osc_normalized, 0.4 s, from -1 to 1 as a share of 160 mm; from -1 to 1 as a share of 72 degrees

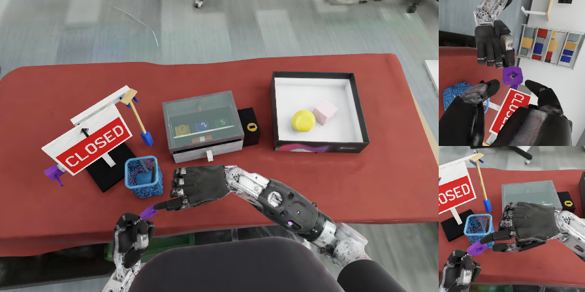R 275 84 191, -3 93 -36, -16 35 92, 38, tips 19 9 142, 21 71 146, 4 36 88, -12 31 84, -31 31 83. L 261 140 169, 30 -46 84, 89 46 -7, 2, tips 14 30 138, 12 57 142, 15 37 84, 30 31 80, 47 27 75. Camera 98 -6 766, 46 -7 -89, -16 -99 -1

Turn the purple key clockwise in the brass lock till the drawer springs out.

[-0.007, 0.117, -0.047, -0.001, -0.002, -0.002, 0.13, 0.000, 0.000, 0.000, 0.000, 0.000, 0.000, 0.000, 0.000, 0.000, 0.000, 0.000, 0.000, 0.000, 0.000, 0.000, 0.000, 0.000, 0.000, 0.000, 0.000, 0.000, 1.00, 0.000, 0.000, 0.000, 0.000, 0.000, 0.000, 0.000, 0.000, 0.000, 0.000, 0.000, 0.000, 0.000, 0.000, 0.000]
